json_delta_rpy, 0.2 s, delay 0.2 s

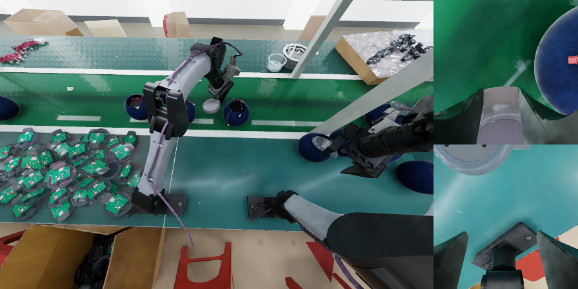R 150 -383 758, 14 -14 -98, -71 -71 0, 76. L 499 -3 655, 22 -38 -90, -77 -63 8, 38. Camera 35 1 1145, 39 1 -92, 3 -100 0

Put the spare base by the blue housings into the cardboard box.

{"right": {"grip": 0.88}, "left": {"position": {"x": 0.0, "y": 0.2, "z": -0.6}, "grip": 0.00}}
